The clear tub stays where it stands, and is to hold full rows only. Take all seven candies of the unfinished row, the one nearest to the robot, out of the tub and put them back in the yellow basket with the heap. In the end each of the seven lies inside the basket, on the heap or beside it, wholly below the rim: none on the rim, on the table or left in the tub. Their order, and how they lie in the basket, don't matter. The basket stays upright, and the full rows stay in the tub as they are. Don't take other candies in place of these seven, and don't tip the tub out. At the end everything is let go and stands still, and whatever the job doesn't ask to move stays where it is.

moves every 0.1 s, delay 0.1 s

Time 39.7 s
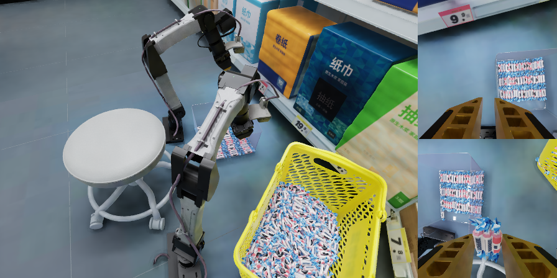C549 R530634373519595526531520407029 L520631466541591506513500401012

R537490434489492492500 L477534457506491514500
R536493433489491493500 L475537460508488516500
R536498433488490494500 L475541466509486516500
R535503433487490496500 L476544469511485515500
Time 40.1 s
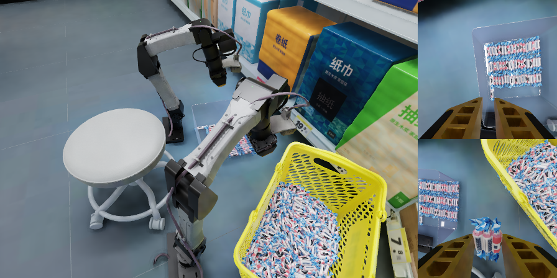C549 R545628346528594519535508407029 L511643446524596512512509401012

R535513433487489498500 L477549476512485515500
R534521434487489500500 L477553481513485516500
R533533439489488502500 L478560492513486518500
R530543445490487503500 L479563500513488518500
